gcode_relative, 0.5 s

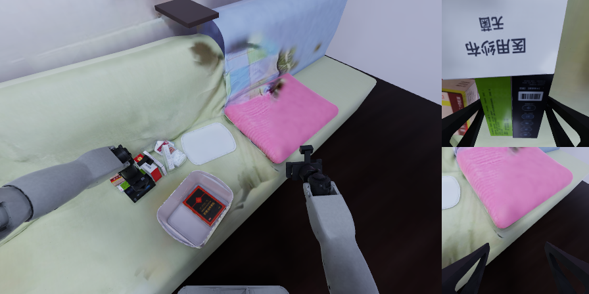R 605 -276 169, 80 -7 -60, 1 -99 13, 89. L 563 434 66, 0 0 -100, -66 -75 0, 89. Base. Camera 160 60 886, 59 0 -80, 0 -100 1

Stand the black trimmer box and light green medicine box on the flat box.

T2 G91 G1 X-0.8 Y0.5 Z-2.1 A0.2 B0.0 C0.1 S83.1
